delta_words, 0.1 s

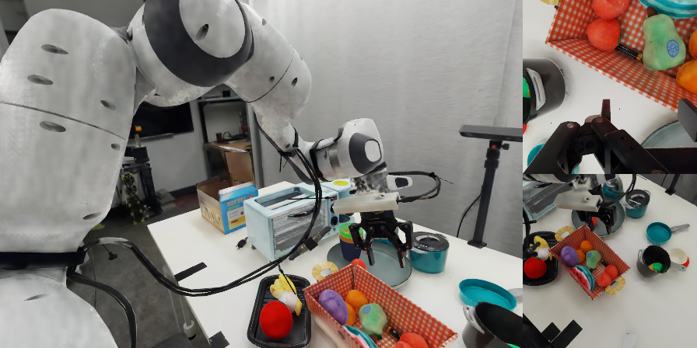R 260 407 530, 10 95 -29, -77 26 58, 65. Camera 570, -3 28 96, 99 10 0

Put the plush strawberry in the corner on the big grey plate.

R left 8 down 11 near 59 tipnear 3 cw 7 tipright 5 close 1
